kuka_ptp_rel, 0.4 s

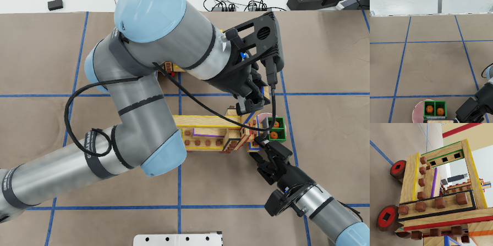R joints 3 -89 96 4 41 -50, 360 -228 136, 78 53 -32, 39 -2 92, 64. L joints -34 -150 -92 -115 -122 4, 410 -184 368, 0 -68 -73, -100 2 -2, 32. Camera 186 -21 805, 35 -1 -94, -2 -100 0

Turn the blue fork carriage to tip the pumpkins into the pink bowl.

R: PTP_REL {A1 0.16, A2 -0.10, A3 0.49, A4 -0.40, A5 0.15, A6 0.05}
R: GRIP(63.4)
L: GRIP(0.2)
